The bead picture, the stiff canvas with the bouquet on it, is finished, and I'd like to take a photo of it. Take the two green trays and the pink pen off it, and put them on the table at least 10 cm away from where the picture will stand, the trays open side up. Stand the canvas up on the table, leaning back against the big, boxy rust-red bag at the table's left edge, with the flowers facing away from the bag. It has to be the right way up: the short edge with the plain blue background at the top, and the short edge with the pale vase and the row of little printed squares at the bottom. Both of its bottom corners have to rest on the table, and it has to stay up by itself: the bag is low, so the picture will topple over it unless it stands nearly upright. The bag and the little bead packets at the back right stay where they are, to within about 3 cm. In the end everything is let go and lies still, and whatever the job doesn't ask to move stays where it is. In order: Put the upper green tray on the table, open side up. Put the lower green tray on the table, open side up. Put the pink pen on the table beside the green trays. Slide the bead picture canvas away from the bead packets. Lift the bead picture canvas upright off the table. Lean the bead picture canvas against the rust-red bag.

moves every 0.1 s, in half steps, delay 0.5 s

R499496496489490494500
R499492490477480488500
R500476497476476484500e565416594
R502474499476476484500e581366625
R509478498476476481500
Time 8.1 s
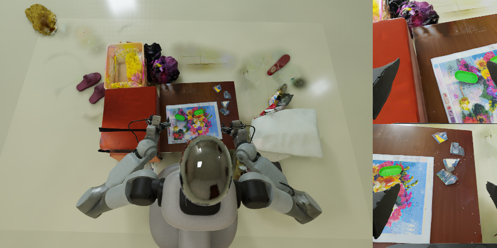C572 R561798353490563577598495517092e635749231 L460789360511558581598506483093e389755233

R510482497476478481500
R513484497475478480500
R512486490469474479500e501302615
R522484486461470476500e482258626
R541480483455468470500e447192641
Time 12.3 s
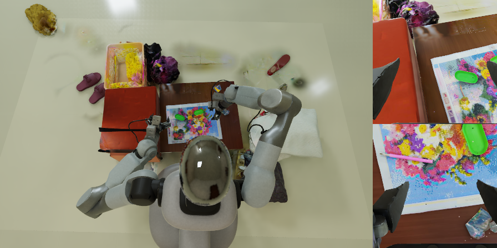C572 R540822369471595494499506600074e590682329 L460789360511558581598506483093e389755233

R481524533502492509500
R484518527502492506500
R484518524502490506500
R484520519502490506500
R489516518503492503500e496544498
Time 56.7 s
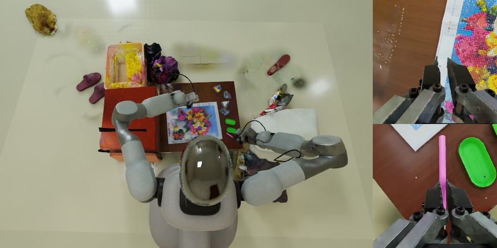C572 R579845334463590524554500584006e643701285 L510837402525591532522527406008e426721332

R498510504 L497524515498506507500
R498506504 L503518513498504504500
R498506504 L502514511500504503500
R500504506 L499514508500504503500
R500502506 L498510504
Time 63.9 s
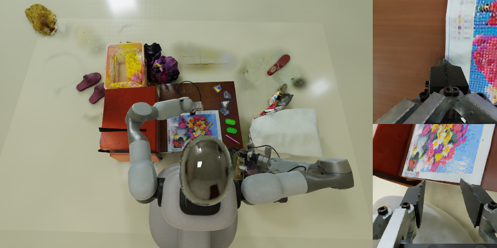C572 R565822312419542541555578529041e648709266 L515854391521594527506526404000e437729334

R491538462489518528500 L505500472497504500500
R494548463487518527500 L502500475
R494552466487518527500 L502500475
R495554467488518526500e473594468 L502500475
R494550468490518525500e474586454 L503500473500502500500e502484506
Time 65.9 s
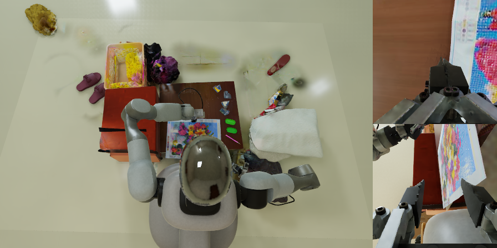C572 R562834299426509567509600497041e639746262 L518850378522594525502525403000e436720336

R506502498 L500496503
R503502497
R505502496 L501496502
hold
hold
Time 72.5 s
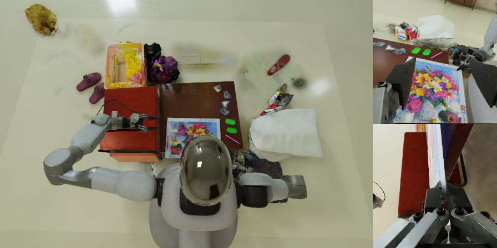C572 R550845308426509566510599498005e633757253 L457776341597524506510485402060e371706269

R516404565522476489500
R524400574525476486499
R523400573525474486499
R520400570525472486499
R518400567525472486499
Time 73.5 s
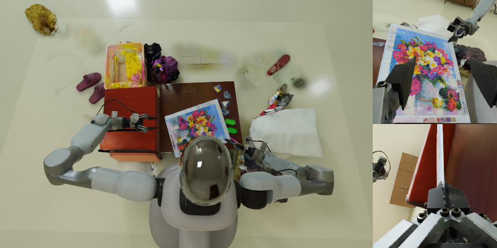C572 R560811330410512541527591532002e646729259 L457776341597524506510485402060e371706269

R491412529525472486499
R484412521525470486499
R479412515522470486499
R475416511522470486499
R471420509524470485499
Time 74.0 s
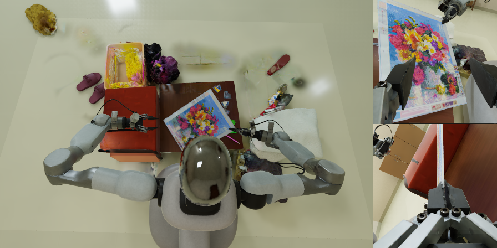C572 R563794341405522522531578554002e648720261 L457776341597524506510485402060e371706269

R464426507522470486499
R457428505522470486499
R454436502522468486499
R450438500522468486499
R445446500521468485499
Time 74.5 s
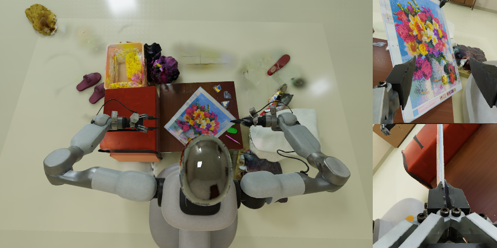C572 R562779345407536504528561574002e648717264 L457776341597524506510485402060e371706269

R443448499521468485499e487482556
R439452497521468485499e484476558
R439460494520468483499
R441464490517470486499
R448470489516474488499
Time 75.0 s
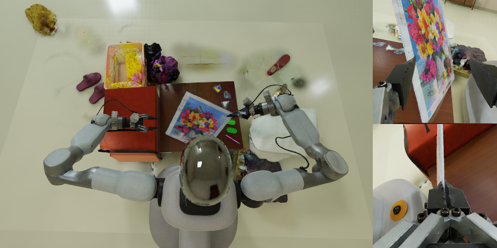C572 R554767347415552491516543589002e646716273 L457776341597524506510485402060e371706269

R460476490512478490499e484468540
R474482488506486495499e490466525
R480486489506488495499
R481490490505488493499
R475486487505486493499
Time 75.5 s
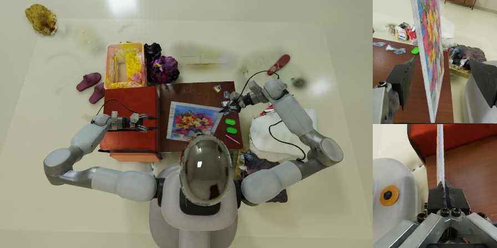C572 R542760349426565483500525597002e642713286 L457776341597524506510485402060e371706269

R480488489505488496499e492470518
R482488489505490496499e492464515
R484490487503490495499
R483490486503488495499
R485492486502490496499
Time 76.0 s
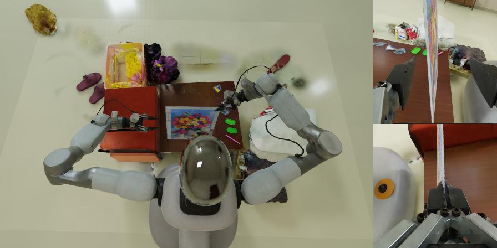C572 R538758350432571481493519598002e639707292 L457776341597524506510485402060e371706269

R491494487502494499499e497480505
R497496487e500482500
R498498486
R498496486
R497496487
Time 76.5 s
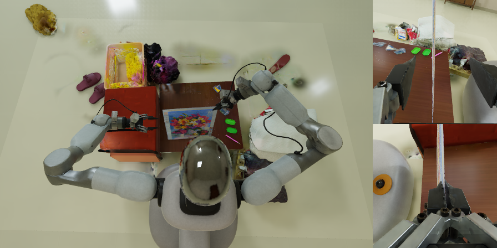C572 R535756350435574481489516598002e637703296 L457776341597524506510485402060e371706269

R497496487
R497496487
R497496487
R497496487
R499496490
R500498494
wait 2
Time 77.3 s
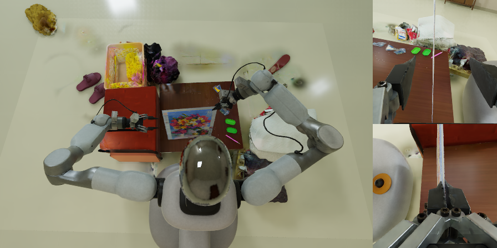C572 R534756350436574481488515598002e637701296 L457776341597524506510485402060e371706269

L523504502500500500490
L544508505500500500490
L536506498499500498492
L531504497499500498486
L533506501500500500488
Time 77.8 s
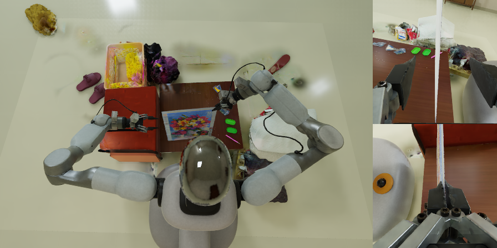C572 R534756349436574480487515598002e637701296 L457776341597524506510485402060e371706269

L538504499502502499492
L521502497
L516504497500500500489
L517504501500500500489
L520502499500502500492
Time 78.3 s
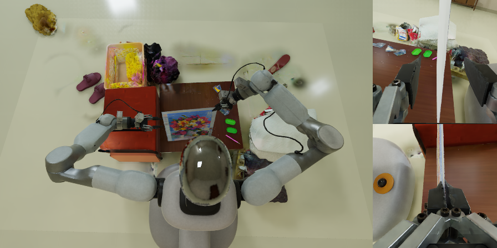C572 R534755349436574480487516598002e637701296 L465778342597524507511484402042e372707272

L517502498
L516502500
L516502500
L516502500
L509502498500500500471
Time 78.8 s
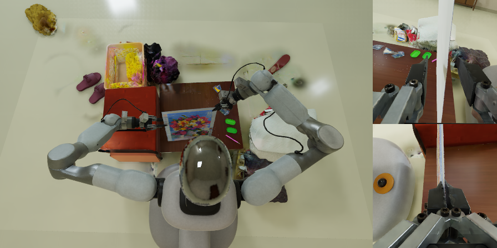C572 R534755348436574480487516598002e637701296 L470778343597524506510485402030e373707275

L505502496500500500471e498508494
L502502499500500500481
hold
hold
hold
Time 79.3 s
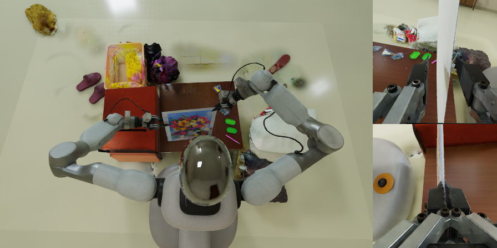C572 R534755348436574480487516598002e637701296 L473779343597524506510485402020e373707276

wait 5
R500500500498500501529
R500500500498500501529
R500502503500500500524
R500502506502502499509
R500502506
R500502506
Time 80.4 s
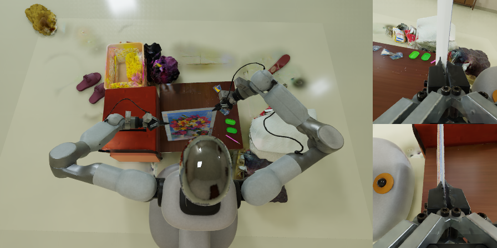C572 R534755348436574479486516598006e637701296 L473779342597524506510485402002e373708276

R501502504
R500502506
R520480511500500500517
R541458517500500500517
R550452528503504500513
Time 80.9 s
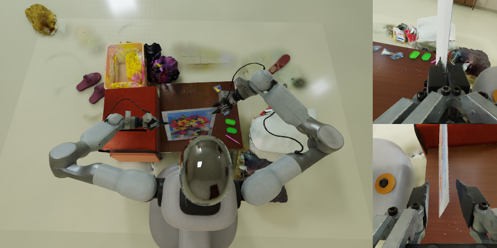C572 R534755348436574479486516598030e637700295 L473779343597524506510485402002e373708276

R553458525505508503518e512468471
R557462520505510506515e519470460
R554490511508516512517 L493500501500482500499
R545516501510520521510 L485500505500466500499
R539538487510522523512 L483502496500462500499
R534540484510522523508 L490500495500464500499
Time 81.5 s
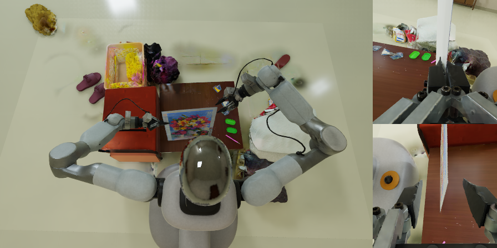C572 R542747349435573479486516598050e639699291 L473779343597524506510485402002e373708274

R533542483508520525511 L490500495499464498499
R534544484509522526508 L490500495500462497499
R537546484508524525511 L488500495500462500499
R536544480508522525508 L489500494500464500499
R535544483508522525511 L490498495502464499499
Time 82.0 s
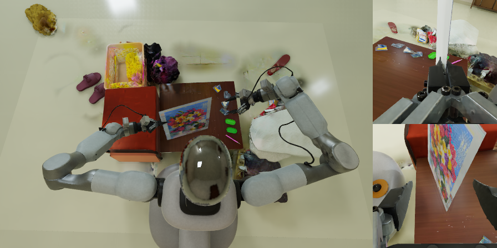C572 R553749349421561497500505600071e646701273 L469780345591525533537486408002e371706261

R537548484508522525508 L492502494499462498499
R522532489503514513505 L490502495499462498499
R510518497498506501500 L492498494500464497499
R501500504 L490500495499464498499
R501500504 L492502497499464498499
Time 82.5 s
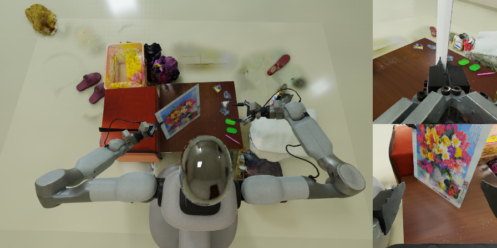C572 R560759345410540517518497598085e650705254 L465780346574524563567488427002e370704248

R501502504 L495500497500464497499
R502502506 L493502495499464498499
R502502506 L493504495499464498499
R502502506 L495502497500464500499
R502502506 L495504497500466500499e520568585
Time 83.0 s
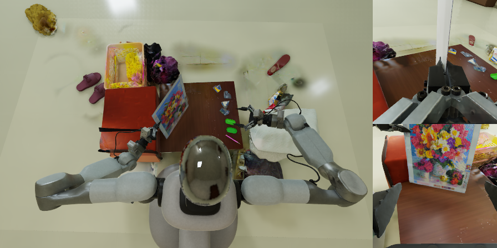C572 R562763343409534523523497597090e650705249 L460780347546524586589488456002e370705250

R504502505 L493502498500464497499e525580566
R503500503 L485506497500470497499
L487508498502482499499
L487508500501490502499
L489508502e495512475
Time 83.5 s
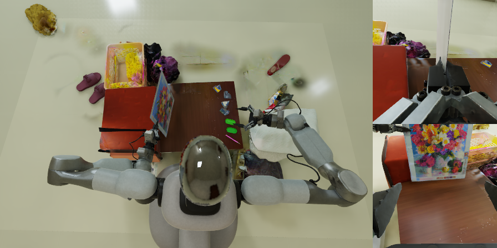C572 R563763344409534523524497597090e650705249 L456781348513523596599489490002e372713269

L487506500e491502468
L483508499
L487508500
L487508500
L487508500e494500471
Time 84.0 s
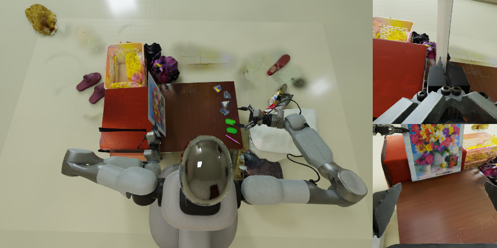C572 R563763344409534523524497597090e650705249 L452783347497523597599487506002e375724276

L492508499e495502470
L493504501
hold
hold
hold
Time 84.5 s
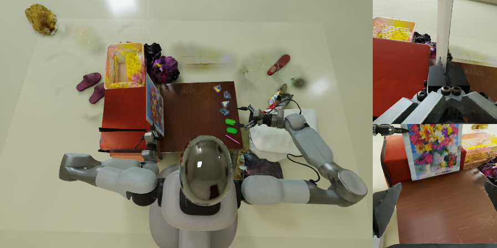C572 R563763344409534523524497597090e650705249 L449785347497523597599487506002e374723271

hold
L493506501
L489510502
L487510500
L490510501
L490510501e496500480
L492510499e496502477
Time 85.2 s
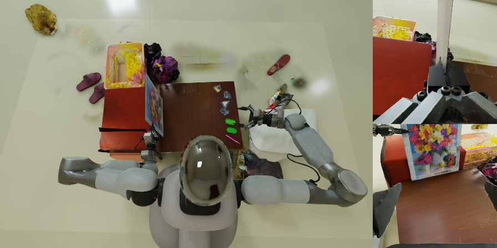C572 R563763344409534523524497597090e650705249 L448785347497523597599488506002e373724268

L493508501
L496508501
L498506501
L500506500
L502506499
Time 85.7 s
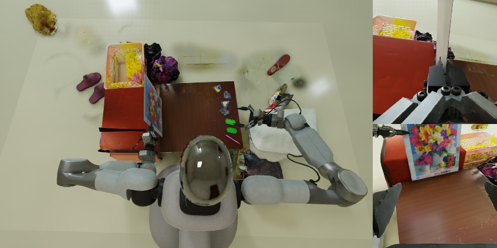C572 R563763344409534523524497597090e650705249 L445788347497523597599488506002e373723266

L502504499e500506484
L500502500499500498540e500504484
L498502501497500500540
L500500500500500500537
L503498500500500500518
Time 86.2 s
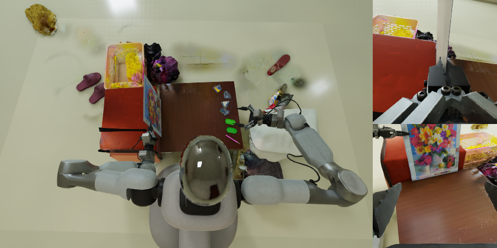C572 R563763344409534523524497597090e650705249 L445789348497523597599488506002e373724265

L500500500500500500507
hold
hold
hold
hold
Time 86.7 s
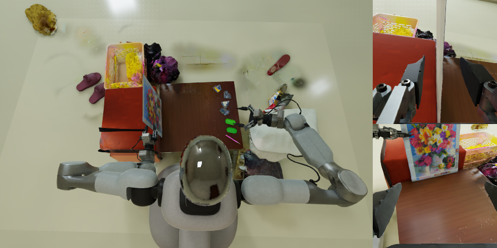C572 R563763344409534523524497597090e650705249 L445790348497523597599488506044e373724263

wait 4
L502492475
L502482451
L503494461
L503494466
L501488462
L502492459e498496476
L502496477e499500477
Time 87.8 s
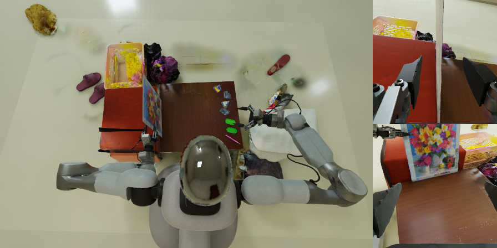C572 R563763344409534523524497597090e650705249 L445787343497522597599488506045e372723262

L501494483
L503492482
L500496479
L500498482
L501498483
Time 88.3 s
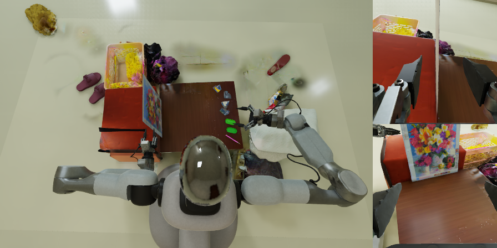C572 R563763344409534523524497597090e650705249 L445786335497523597599488506045e372721259

L501496483
L501496483
L500498487e498500483
L499500493e500502484
hold
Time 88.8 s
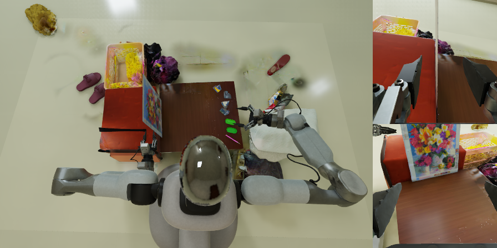C572 R563763344409534523524497597090e650705249 L445784332497523597599488506045e371720257

hold
hold
hold
hold
hold
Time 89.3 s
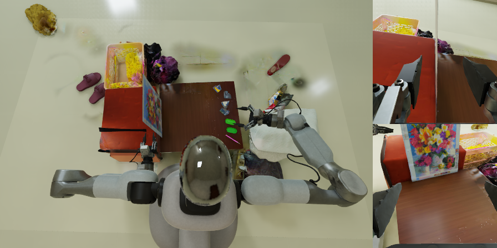C572 R563763344409534523524497597090e650705249 L445783329497523597599488506045e371720255

hold
hold
hold
hold
hold
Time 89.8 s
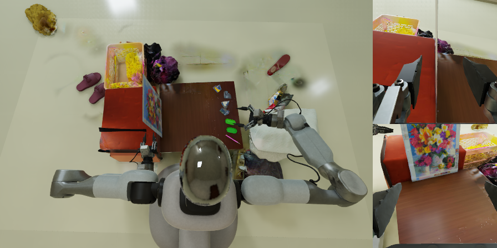C572 R563763344409534523524497597090e650705249 L445783329497523597599488506045e371720255

hold
hold
hold
hold
hold
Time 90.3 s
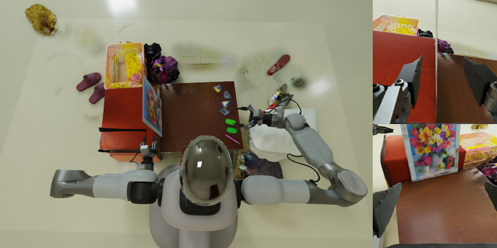C572 R563763344409534523524497597090e650705249 L445783329497523597599488506045e371720255

done
